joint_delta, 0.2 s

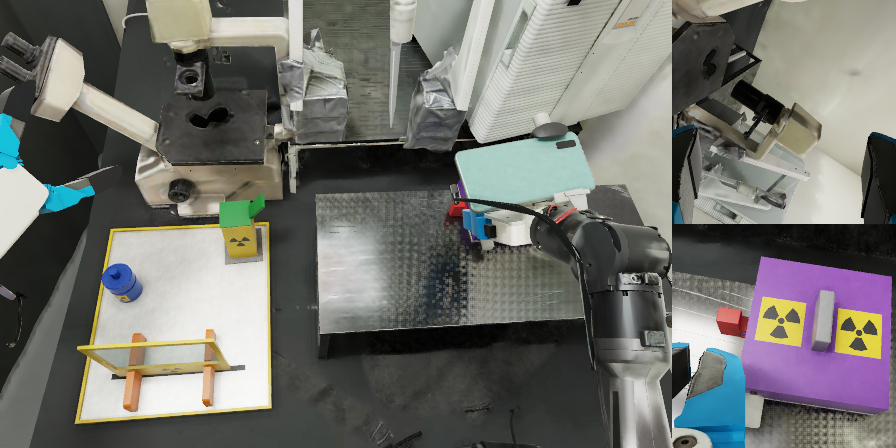R joints -9 63 -74 10 62 121, 345 -295 242, 63 -1 -78, 2 -100 3, 6. L joints 34 70 -73 -69 51 87, 453 265 382, 92 -36 -16, 32 44 84, 125. Camera -3 10 856, 50 -12 -86, -14 -99 6

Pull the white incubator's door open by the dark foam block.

R529500442436514475534 L500500500500500500501
